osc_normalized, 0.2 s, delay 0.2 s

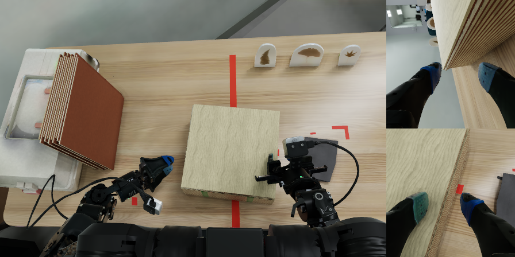R 261 -121 94, 73 21 -65, 17 -98 -11, 35. L 247 157 87, 53 -81 -25, -13 22 -97, 44. Camera 1 5 928, 37 10 -92, 2 -99 -11

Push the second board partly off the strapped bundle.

[0.020, 0.127, 0.002, 0.005, 0.003, 0.003, 0.28, 0.000, 0.000, 0.000, 0.000, 0.000, 0.000, 0.07]
